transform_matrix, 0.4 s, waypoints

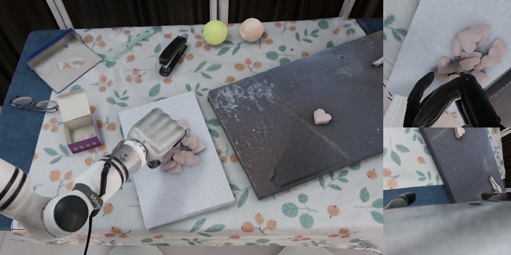R 323 -417 141, 51 44 -74, 85 -9 53, 97, tips -17 71 142, -22 155 140, -27 82 85, -45 82 84, -55 84 62. L 356 137 56, -12 -21 -97, 79 -61 4, 44, tips 30 90 121, 48 127 134, 39 81 78, 58 80 75, 65 81 53. Camera 21 16 740, 50 8 -86, 4 -100 -7
right matrix: -0.167 0.845 0.507 0.323 0.893 -0.088 0.441 -0.417 0.418 0.527 -0.740 0.141; gripper: 0.097; thumb: -0.017 0.071 0.142; index: -0.022 0.155 0.140; middle: -0.027 0.082 0.085; ring: -0.045 0.082 0.084; little: -0.055 0.084 0.062
left matrix: 0.601 0.790 -0.123 0.356 0.761 -0.613 -0.215 0.137 -0.245 0.035 -0.969 0.056; gripper: 0.044; thumb: 0.030 0.090 0.121; index: 0.048 0.127 0.134; middle: 0.039 0.081 0.078; ring: 0.058 0.080 0.075; little: 0.065 0.081 0.053

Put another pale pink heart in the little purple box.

right gripper: 0.096
left matrix: 0.601 0.790 -0.122 0.356 0.761 -0.612 -0.215 0.138 -0.245 0.037 -0.969 0.040; gripper: 0.045; index: 0.048 0.126 0.134
